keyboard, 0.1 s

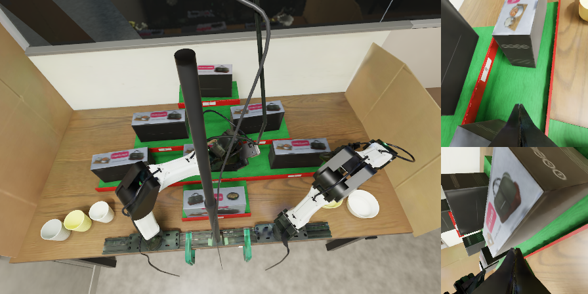R 398 809 472, -53 60 60, 35 80 -49, 0. L 90 799 471, 65 65 39, 29 26 -92, 0. Camera 972, -2 84 54, 100 3 0

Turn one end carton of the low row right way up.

R> d10 r1 w6 i2 q1 L> d12 f2 w4 i2 e1
